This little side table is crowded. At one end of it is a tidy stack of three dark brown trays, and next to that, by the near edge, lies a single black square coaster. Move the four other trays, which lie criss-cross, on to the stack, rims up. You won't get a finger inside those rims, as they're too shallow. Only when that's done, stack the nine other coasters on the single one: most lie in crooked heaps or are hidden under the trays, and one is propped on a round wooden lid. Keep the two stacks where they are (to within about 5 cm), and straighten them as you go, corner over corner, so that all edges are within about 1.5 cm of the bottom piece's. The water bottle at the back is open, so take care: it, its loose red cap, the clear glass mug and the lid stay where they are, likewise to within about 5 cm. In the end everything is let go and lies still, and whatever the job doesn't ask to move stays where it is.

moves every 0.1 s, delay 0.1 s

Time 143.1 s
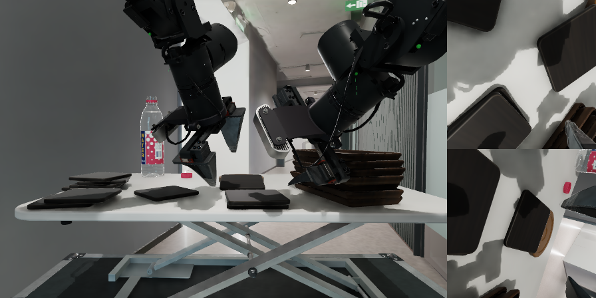C502 R523508372454557568468418548088 L499511374524584549537446575088

R453497509502500502500 L450496512505498500500
R440499511502500502500 L436498516506498500500
R437496514503500503500 L433498517507498499500
R435495515503500503500 L432497517507498499500
R435497514502500503500 L432497517507499500500
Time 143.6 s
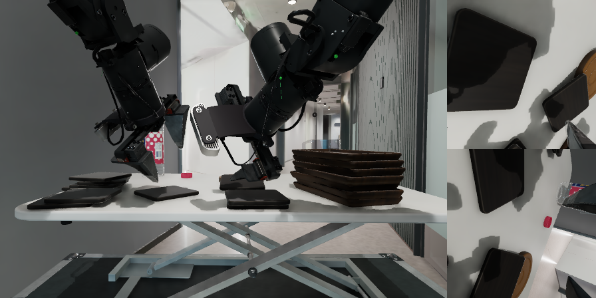C502 R497507376450554568468416544088 L472510379522581555533441574088

R435498513502500502500 L432497516507499500500
R435498512502500502500 L432498516507499500500
R439499512501501502500 L435499515506499500500
R442499512501501502500 L439498515506500500500
R458502509 L456502510505500500500
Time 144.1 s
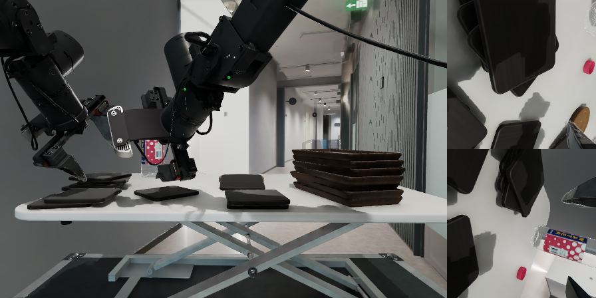C502 R464507382445549568469413539088 L438509386519575563529435570088

R473506506500501500500 L472506507503501500500
R488507500499501499500 L492512499498502500500
R495507495498500498500 L502513493495502500500
R497502495 L504510493495502500500
R499499498 L503508496497501500500
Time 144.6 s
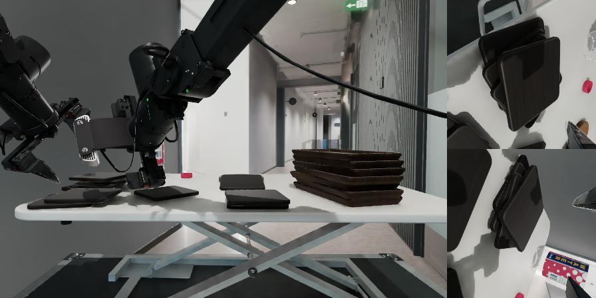C502 R454510382445551566467414539088 L428511387519575564529434569088

R501497501 L502505499
R501497502 L502504500
R501497502 L501504500
R501497502 L501504500
R501498501 L501503500
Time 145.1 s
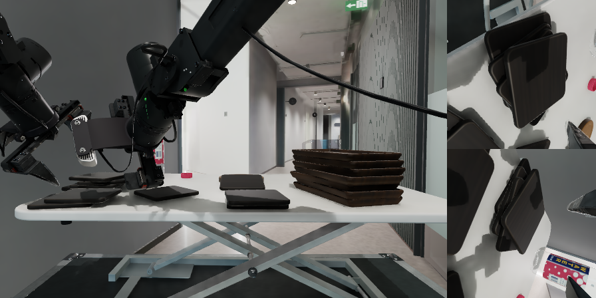C502 R453510382445551566467414539088 L428512386519576562530435570088

hold
hold
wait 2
R499502496499500499500 L501504495497500500500
R498505493498499498500 L502508490494501499500
R497509488496498497500 L502512484491501499500
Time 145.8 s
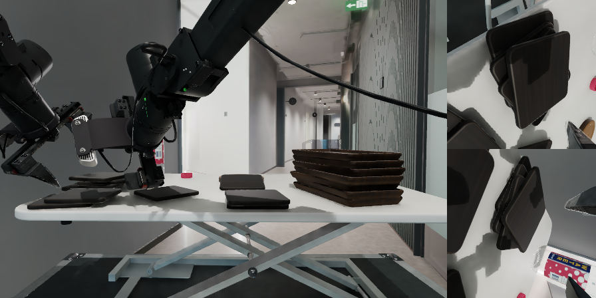C502 R453511382446552566467415540088 L429513385519577561530436571088

R497511486496498496500 L502514481489501499500
R496509487497498496500 L504510486492501500500
R494504489498498498500 L507506491495501500500
R491501489499497499500 L510502496498502500500
R489499488 L511501496498503500500
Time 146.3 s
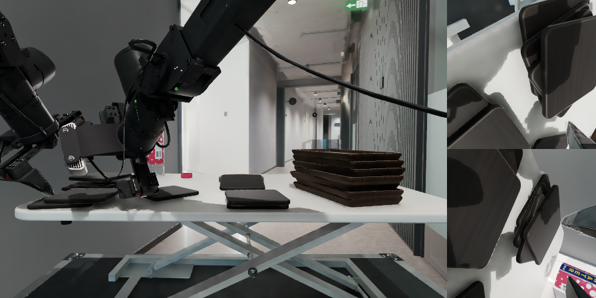C502 R451514377447558562462418543088 L431517380521582553531443576088

R490497490500497501500 L508500496498502499500
R491496493500497503500 L507499496498501497500
R491493495500496504500 L508498497499502496500
R489490494500496505500 L510497497499502495500
R489485493500495505500 L512492496499503495500
R488480492500495505500 L514487496499503495500
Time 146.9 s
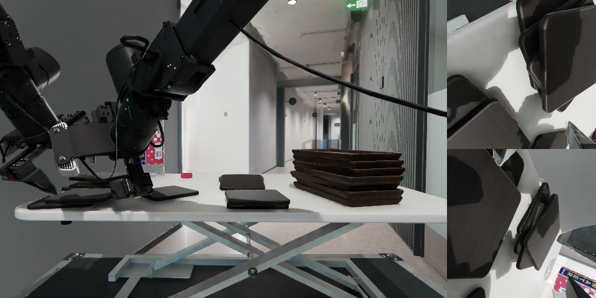C502 R450514375447558562461418543088 L432517380521583552532444576088

R493473492500494506500 L522481496499503494500
R498468491500494506500 L530476497499504493500
R512472491500494506500 L545479496500504494500
R523478489501494506500 L555484494499504494500
R535484490501495506500 L568488494499504494500
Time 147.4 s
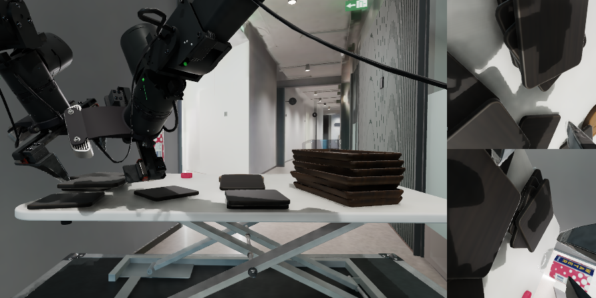C502 R457508374447559562462419544088 L440511379522583552532444576088

R541485491502496507500 L574490495499504494500
R545486491502498507500 L577493495499504495500
R545486492503499507500 L576495494499505495500
R544486492503499507500 L575495493498504495500
R545486493503499506500 L576495493498504495500
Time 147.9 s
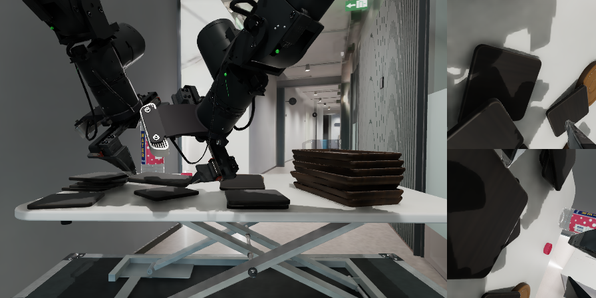C502 R486508372453559565465419548088 L469508379525582551535443574088

R545487493503498506500 L576496492498504495500
R544488493503497506500 L575496491498504495500
R538489494503495506500 L565497491498503496500
R533491495503494505500 L555499491498502497500
R519494496503493504500 L540502491497501497500
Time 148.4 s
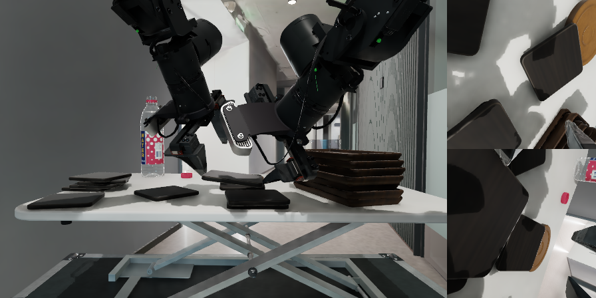C502 R515508371458559569470419551088 L498508378526582551537443573088

R510497496503493503500 L529505492498501498500
R497500496503493504500 L517507494498501498500
R491502497502494504500 L512508496499501497500
R489503498502494504500 L508506498499501497500
R489504497501495503500 L507506498500501497500
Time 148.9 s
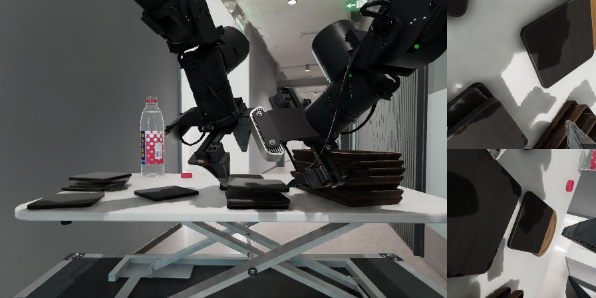C502 R523510370457558569470419550088 L505512377525583550537444574088

R491504497501495503500 L505505498500501498500
R493504498501496502500 L503504499
R495504498501497501500 L501501500500500499500
R498502498 L498500501500500500500
R501501498500498500500 L495499501
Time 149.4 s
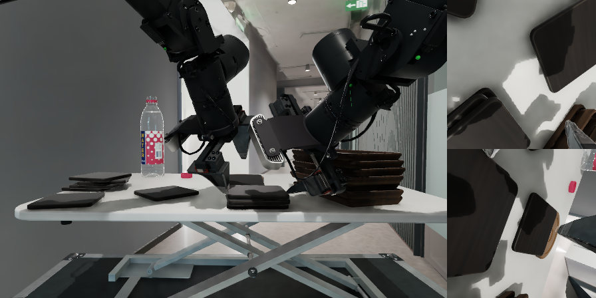C502 R523512371457557569470418549088 L505515377525583549537445575088

R504500498 L492498501500499501500
R507497498 L490494501
R508494497 L488491501
R505489496 L489484501
R503486496 L492479500
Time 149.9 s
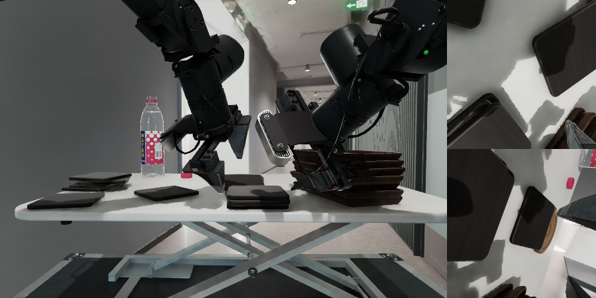C502 R525510371457557570470418549088 L503514377524584549537445575088

R500491497 L495484500
R500497498 L497490500
R499502498 L497495500
R499501498 L497496500
L498495500
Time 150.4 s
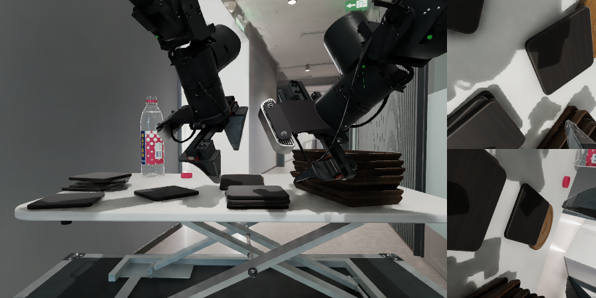C502 R526507370456557569470418549088 L502510377524584549537445575088

R499501499 L498495500
L498495500
L499497500
L500498500
hold
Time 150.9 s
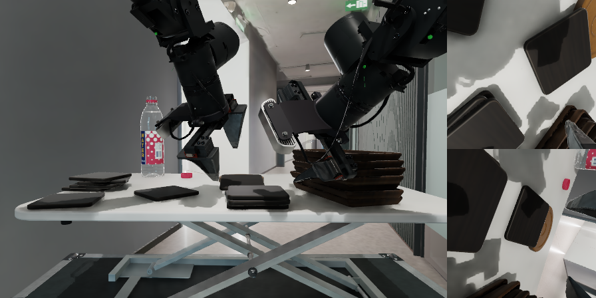C502 R526507370456558569469418549088 L501509377524584549537445575088

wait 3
R493500501500499500500 L493500501
R486500502501498500500 L486500501501499499500
R468500505502496501500 L467499502504497498500
R455499508502495501500 L453499504506496497500
R441497511503494502500 L442497507508495497500
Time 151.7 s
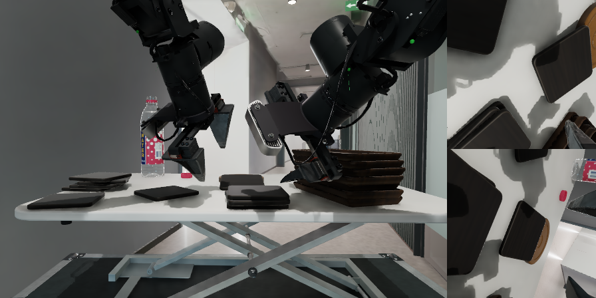C502 R518507371452557567467418546088 L492509376523583551535444575088

R436496512503494502500 L437496508510495496500
R434498512503494502500 L435497507510495496500
R435498512503494502500 L435497507511495497500
R436500512502494502500 L436497506511495497500
R436500511502494501500 L436497506511495498500
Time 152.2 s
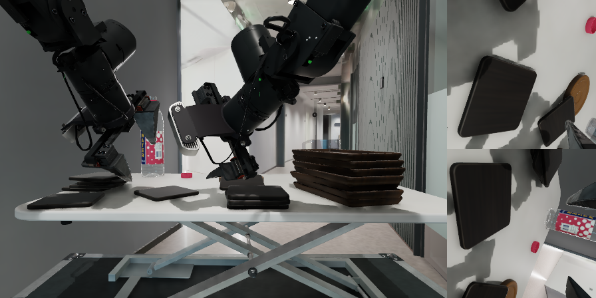C502 R486506376442552562464415537088 L460508378520574564524433570088

R436500511502493501500 L436497506510495498500
R435500510502493502500 L436497506510495498500
R438501510501493502500 L439498505510496498500
R441502508501493501500 L442498505510497499500
R457508505501495500500 L460504504508498500500
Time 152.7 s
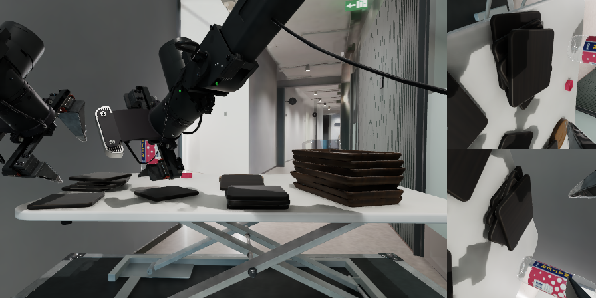C502 R455506382432547557462412529088 L428508380513564575515423563088

R472515502500497500500 L475511503506499500500
R487516497498498499500 L494514499501502499500
R494511494497499498500 L502514496498503499500
R496503494 L505508497498502499500
R496500496 L504507498
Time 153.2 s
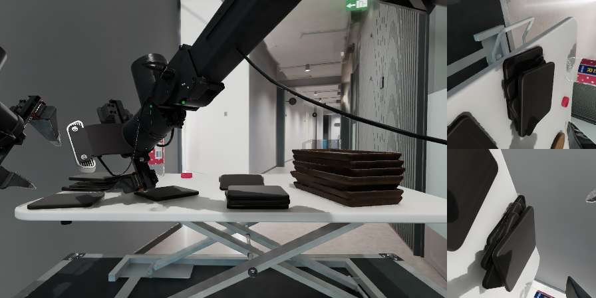C502 R445512382431549552460413529088 L419511380512561579514421559088

R498499499 L503506498
L502505499
L502505499
L502505499
L502504499
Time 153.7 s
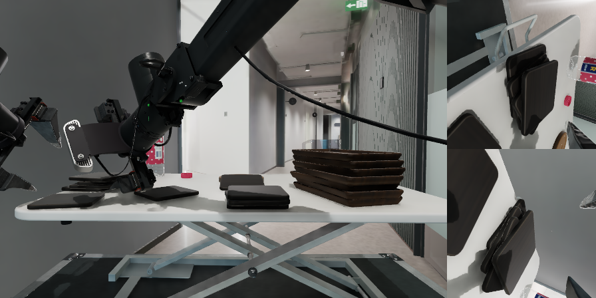C502 R445511381431550552459413529088 L419511379512561578514421560088

L502502499
hold
hold
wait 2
R500505496499499498500 L501505497498500500500
R499510492497499496500 L502509493495501499500
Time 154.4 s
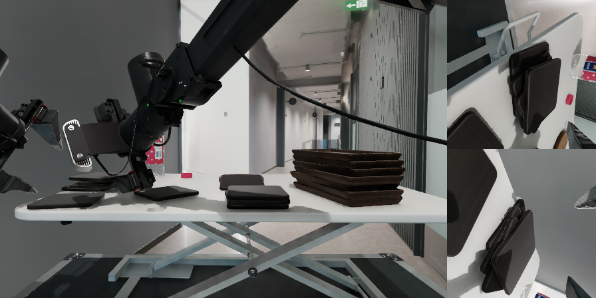C502 R445511381431550552460413529088 L420512379513562578514421560088

R499514487495498495500 L503514488491501499500
R499516484494497494500 L503517485489501499500
R498512486496498496500 L504512489492501500500
R496507489498498497500 L506506495496501500500
R493503488499497499500 L510504496497502500500
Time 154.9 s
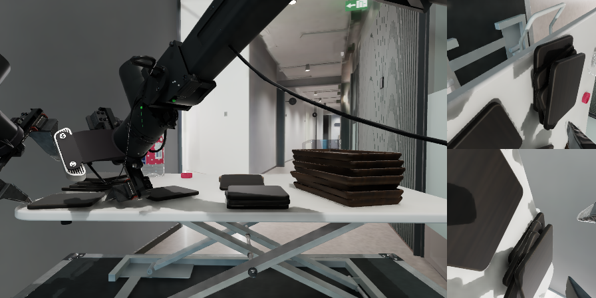C502 R444516376433557548454418533088 L421517375515568571514427567088

R491503486499496499500 L512504496498503500500
R491500488499496500500 L510504496498503499500
R492498489499496501500 L508503496498503498500
R491496489499495502500 L508502496498503497500
R490494488499495503500 L510501496498503497500
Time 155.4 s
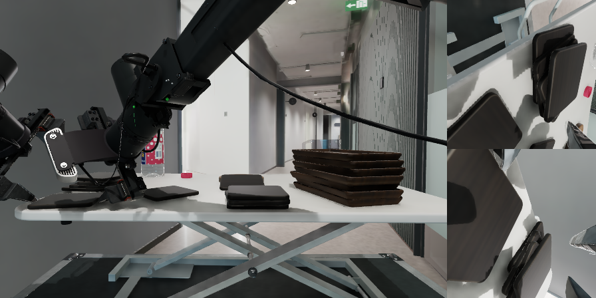C502 R442516374433557547453418532088 L424517375517569571515427567088

R489489487499494503500 L512496496498504496500
R488484487499494503500 L513492496498504496500
R491475485498494504500 L519482496499505495500
R494465485499493505500 L524473498500505495500
R508460486500494506500 L537468500501505495500
R520462487500493506500 L549470499501505495500
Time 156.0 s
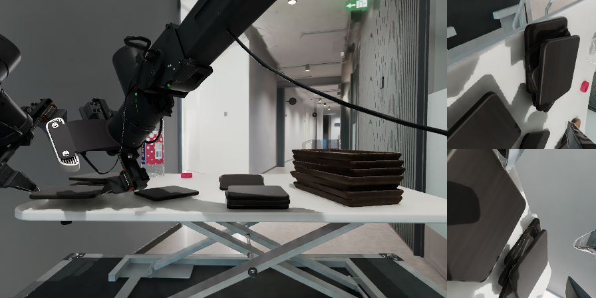C502 R445512373434559546452419534088 L427511374518570570515428568088

R533470487500496506500 L563479497500508495500
R540475488501498507500 L570485496500511496500
R544480489502502507500 L574490496500515496500
R545482491502505507500 L576492496499518496500
R545482493503508507500 L576494495499521496500
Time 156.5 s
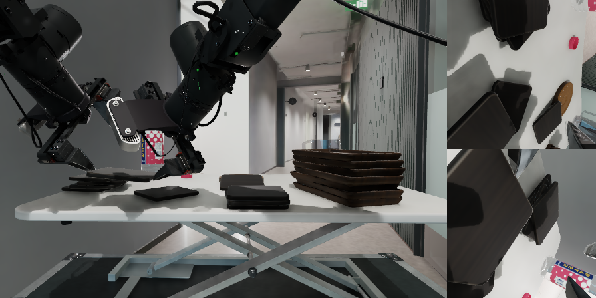C502 R469507371438560551454420539088 L452504375526569568523427565088

R547482495503510507500 L577495493499523496500
R548482496503511507500 L579495492499524496500
R549483497503511507500 L580495489498524496500
R549484498504509506500 L578495488498521496500
R549485499504506506500 L576496486498518496500
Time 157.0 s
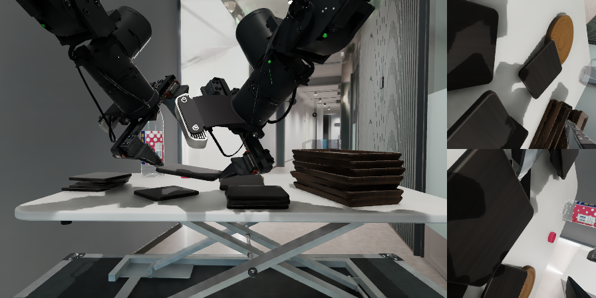C502 R498506369450560563464420548088 L482502376542568560540427555088

R544488500504502505500 L566499486497513496500
R537490500504499504500 L556501487497508497500
R521495499504496504500 L539506490497503498500
R510500498504494504500 L528509493
R497502497503493504500 L516510496
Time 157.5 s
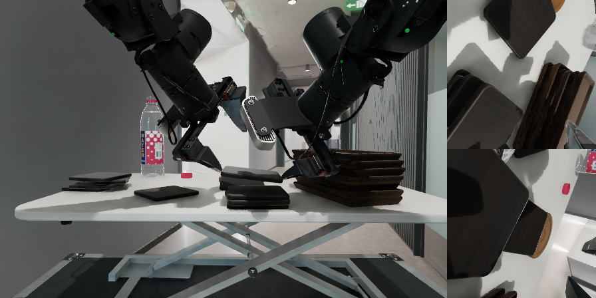C502 R521507370458559569469419551088 L505505373549569553546428552088

R491502497503494504500 L511507498
R489503498502495504500 L508504499
R490504497501495503500 L507504498501502498500
R492503497501495502500 L505503498501501499500
R494503497501496502500 L503502499
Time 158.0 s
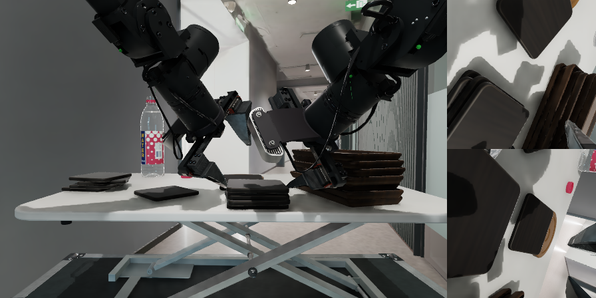C502 R522510370457558569469418549088 L506510373548570553546429553088

R496502498501497501500 L501502500500500500500
R499502498 L498501501
R502501498500498500500 L496499501500500501500
R505500498 L493498501
R508497498 L490495501
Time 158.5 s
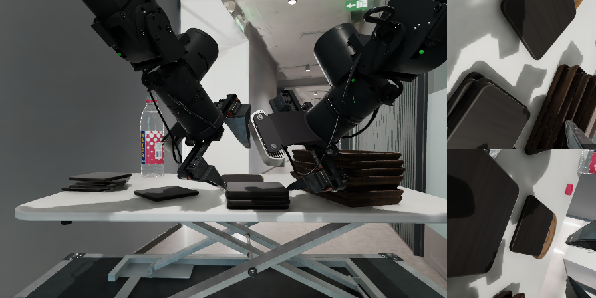C502 R523511370456557569470418548088 L506511373548570553546429553088

R509494497 L488491501
R506487497 L491483501
R504485497 L494480500
R501489498 L497486500
R500495498 L498491500
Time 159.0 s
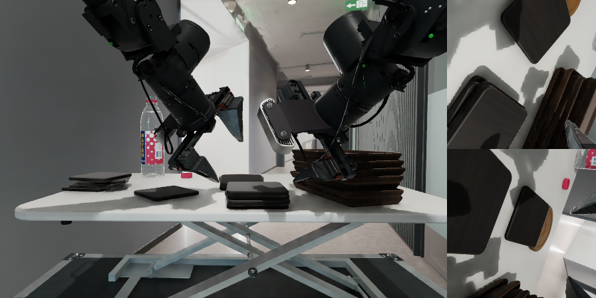C502 R526506370456557569470418548088 L503507373547571553546429554088

R500500497 L497496500
R500499498 L497496500
L498496501
L498496500
L499496501
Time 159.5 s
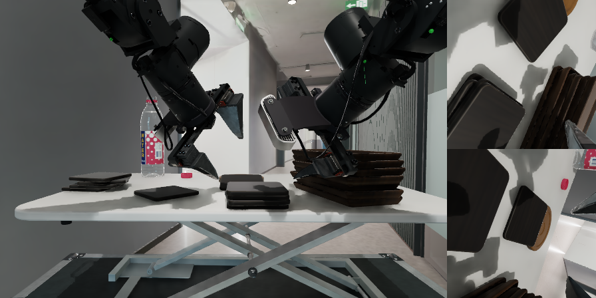C502 R526506369456558569469418549088 L502507373547571552546429554088

L499497501
hold
hold
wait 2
R493500504501498500500 L493500503501497499500
R485500509501495500500 L485500505502495499500
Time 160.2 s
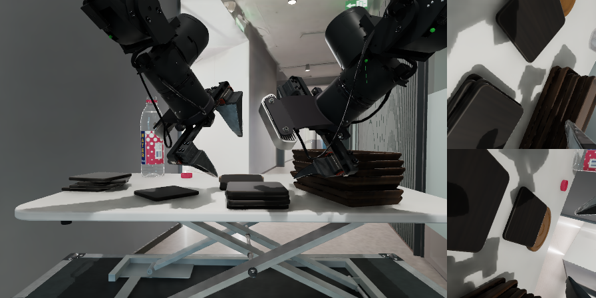C502 R525505369455557568469418548088 L502506373547571553546429553088

R466499520503488500500 L466499514504489497500
R452499528504482499500 L452498520506485495500
R441500533504478499500 L440497526509481494500
R437501534504476499500 L437496527510480494500
R436502534505476499500 L437495526511479494500
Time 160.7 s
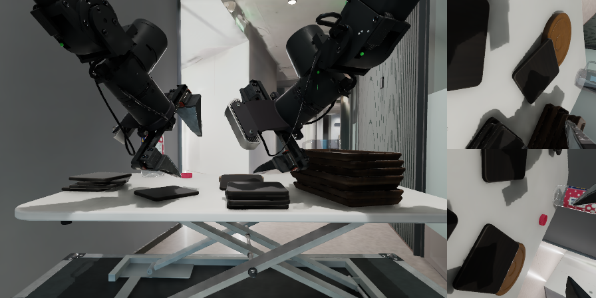C502 R507504382440554559459416535088 L482506380539564566532423556088

R436503533505475499500 L437495525511479495500
R441505530504477499500 L441498524511481496500
R446508527503478499500 L444500522510482496500
R464517515501485499500 L464508515507488497500
R480525504499491499500 L482519508504493498500
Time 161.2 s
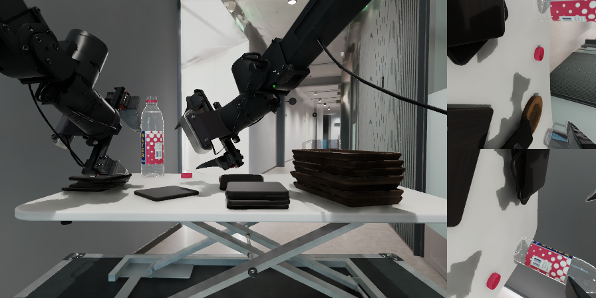C502 R479505399422549539451414512088 L453505390519551584512414550088

R493520498497495498500 L502519499500499499500
R497512496497498498500 L510513495498502500500
R498504495 L510506496
R498502497 L505505498
R498500498 L501505499
